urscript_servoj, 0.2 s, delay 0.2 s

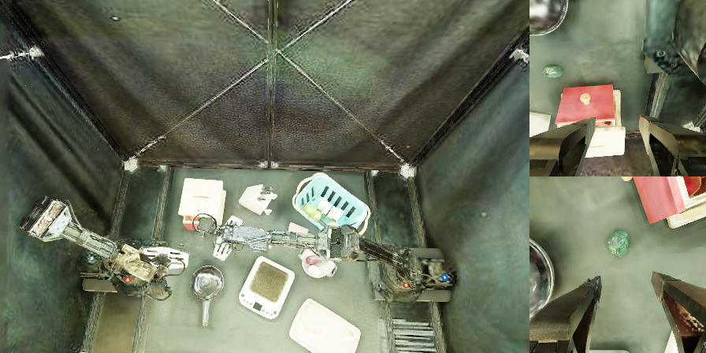R joints -7 49 -42 -7 62 17, 89 160 81, 13 34 -93, 94 -35 1, 50. L joints -22 -33 52 26 86 66, 46 318 165, 50 4 -86, 5 100 7, 46. Camera -210 6 1259, 43 1 -90, 3 -100 0
servoj([-0.1141, 0.8517, -0.7331, -0.1174, 1.0799, 0.2890]) # right
rq_move(50) # right
servoj([-0.3903, -0.5694, 0.9023, 0.4588, 1.4950, 1.1461]) # left
rq_move(69) # left

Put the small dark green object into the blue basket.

servoj([-0.1065, 0.8898, -0.7647, -0.1291, 1.0533, 0.3060]) # right
rq_move(53) # right
